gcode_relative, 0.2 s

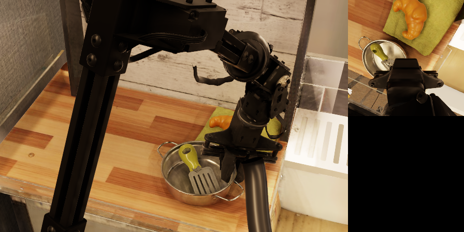R 294 -100 24, -6 19 -98, 33 -92 -20, 6. Camera -208 -183 564, 71 23 -66, 31 -95 0

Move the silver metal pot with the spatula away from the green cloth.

G91 G1 X-0.4 Y3.6 Z10.0 A0.0 B0.0 C0.0 S0.0
